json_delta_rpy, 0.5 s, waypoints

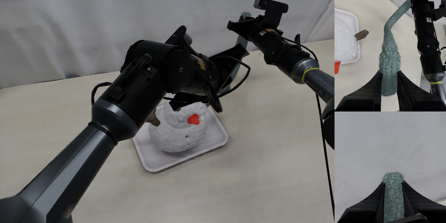R 707 -307 192, 96 -2 -28, -9 -96 -25, 20. L 405 -119 281, 38 -59 -71, 12 -73 67, 18. Camera 92 41 668, 56 -10 -82, -17 -99 0

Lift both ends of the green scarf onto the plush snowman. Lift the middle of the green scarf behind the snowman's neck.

{"right": {"position": {"x": -43.4, "y": 84.8, "z": 78.3}, "rotation": {"roll": 5.5, "pitch": -16.9, "yaw": -5.6}, "grip": 0.00}, "left": {"position": {"x": 81.0, "y": 118.4, "z": 26.3}, "rotation": {"roll": -14.1, "pitch": 13.2, "yaw": 18.4}, "grip": 0.00}}
